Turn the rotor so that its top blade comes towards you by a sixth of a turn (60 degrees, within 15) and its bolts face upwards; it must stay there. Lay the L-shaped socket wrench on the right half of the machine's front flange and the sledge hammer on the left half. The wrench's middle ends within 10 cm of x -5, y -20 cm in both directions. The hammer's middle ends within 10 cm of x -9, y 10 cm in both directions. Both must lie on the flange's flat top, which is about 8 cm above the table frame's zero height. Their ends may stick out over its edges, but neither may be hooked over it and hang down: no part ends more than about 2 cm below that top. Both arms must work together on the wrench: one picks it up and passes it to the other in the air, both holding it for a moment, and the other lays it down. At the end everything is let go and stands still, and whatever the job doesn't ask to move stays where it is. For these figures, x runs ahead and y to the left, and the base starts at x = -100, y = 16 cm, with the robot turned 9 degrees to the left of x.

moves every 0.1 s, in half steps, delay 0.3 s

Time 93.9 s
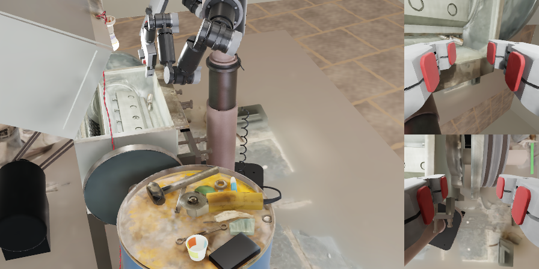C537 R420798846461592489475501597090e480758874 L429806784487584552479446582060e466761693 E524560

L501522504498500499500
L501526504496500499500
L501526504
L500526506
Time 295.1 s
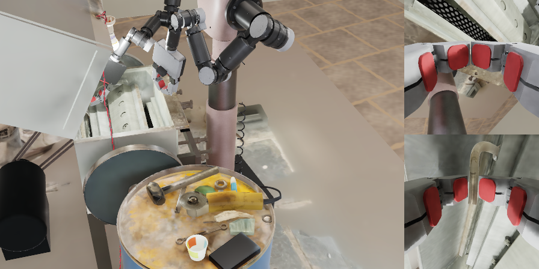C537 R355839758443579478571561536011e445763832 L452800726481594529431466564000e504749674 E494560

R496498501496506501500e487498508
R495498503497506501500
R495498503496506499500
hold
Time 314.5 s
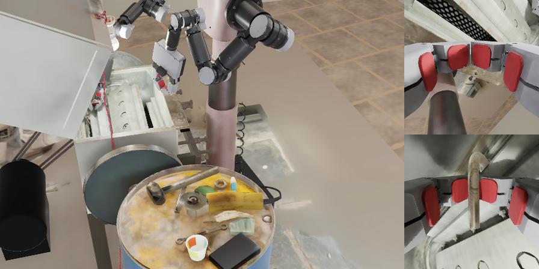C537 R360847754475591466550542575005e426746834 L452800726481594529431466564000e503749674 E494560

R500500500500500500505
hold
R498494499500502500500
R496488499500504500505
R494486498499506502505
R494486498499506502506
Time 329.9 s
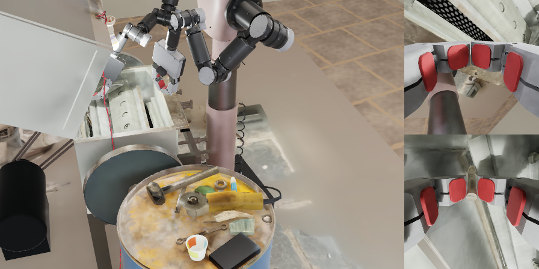C537 R355841773448584489585551487009e441761835 L452800726481594529431466564000e503749674 E494560

hold
hold
hold
hold
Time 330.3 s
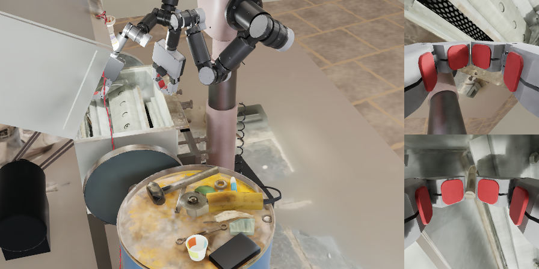C537 R355841773447584489585551487000e441761835 L452800726481594529431466564000e503749674 E494560

hold
hold
hold
hold
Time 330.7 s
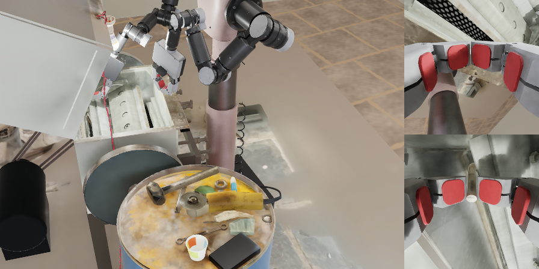C537 R355841773447584489585551487000e441761835 L452800726481594529431466564000e503749674 E494560

hold
hold
hold
hold
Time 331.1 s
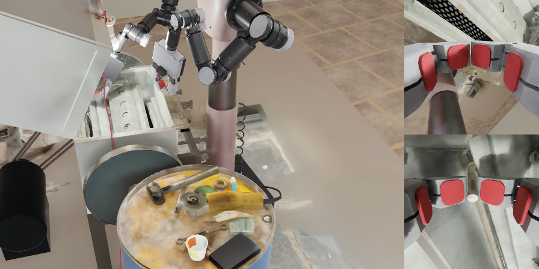C537 R355841773447584489585551487000e441761835 L452800726481594529431466564000e503749674 E494560

hold
R500500500
R500500500500500500500
hold
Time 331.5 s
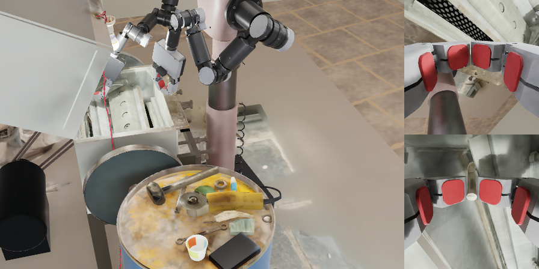C537 R355840773447584489585551487000e441761835 L452800726481594529431466564000e503749674 E494560

hold
hold
hold
hold
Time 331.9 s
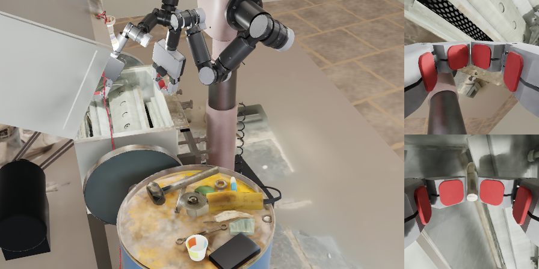C537 R356840772447584489585551488000e441762835 L452800726481594529431466564000e504749674 E494560

hold
R497502503
R494504506
R491506509
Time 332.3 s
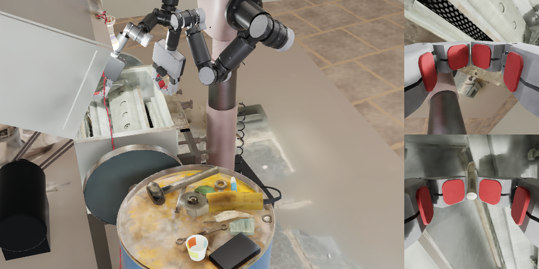C537 R356840772447584488585551488000e441762835 L452800726481594529431466564000e504749674 E494560

R496502505
hold
hold
hold
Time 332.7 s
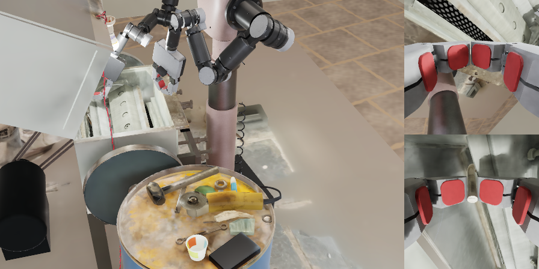C537 R356840771447584488585551488000e441762835 L452800726481594529431466564000e504749674 E494560

hold
hold
hold
hold
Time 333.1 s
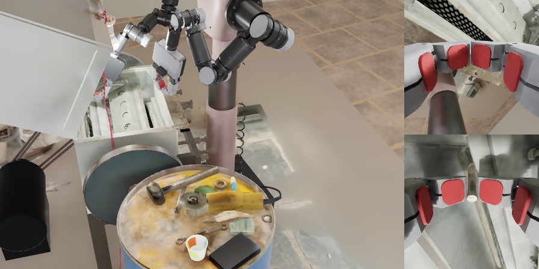C537 R356840771447584488585551488000e441762835 L452800726481594529431466564000e504749674 E494560

hold
R493502508
R491500508
R487502508
R497500503
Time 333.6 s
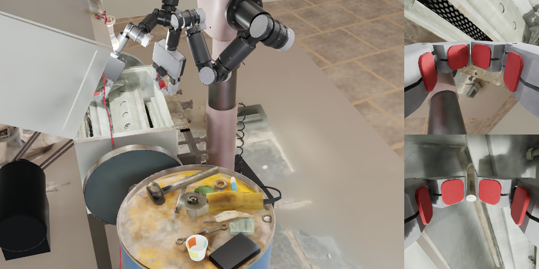C537 R357840771448584488585551489000e442762835 L452800726481594529431466564000e504749674 E494560

hold
hold
hold
R492500506
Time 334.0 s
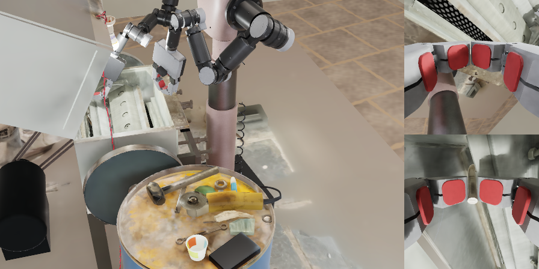C537 R356840771448584488585551488000e441762834 L452800725481594529431466564000e504749674 E494560

R490500505
hold
hold
hold
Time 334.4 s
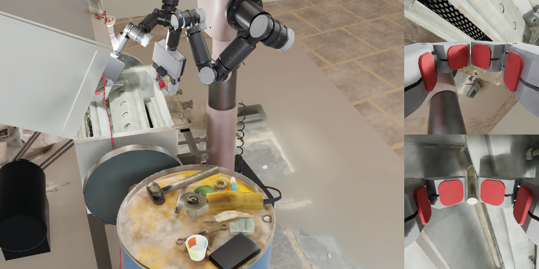C537 R357840771448584488585551488000e442762834 L452800725481594529431466564000e504749674 E494560

hold
hold
hold
hold
